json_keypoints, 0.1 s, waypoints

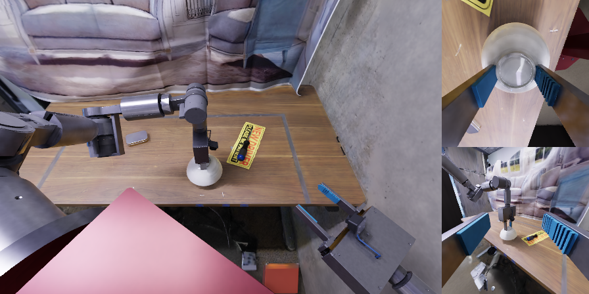R 316 -13 318, 31 95 1, 95 -31 1, 74. L 379 348 108, -1 0 -100, -78 -62 1, 52. Base. Head 34 52. Camera 45 43 744, 52 35 -78, 56 -83 0
{"right": {"points": [278.4, -126.7, 317.6, 271.1, 2.0, 317.8, 360.1, -27.1, 319.0]}, "left": {"points": [379.3, 348.3, 227.8, 350.5, 325.7, 108.0, 406.6, 370.2, 107.5]}, "base": [0.0, 0.0, 0.000], "head": [0.598, 0.900]}

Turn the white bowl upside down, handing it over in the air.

{"right": {"points": [278.8, -126.9, 318.0, 271.6, 1.7, 318.3, 360.9, -27.6, 319.7]}, "left": {"points": [380.6, 351.6, 224.7, 367.7, 340.8, 104.9, 391.7, 359.9, 104.5]}, "head": [0.595, 0.900]}
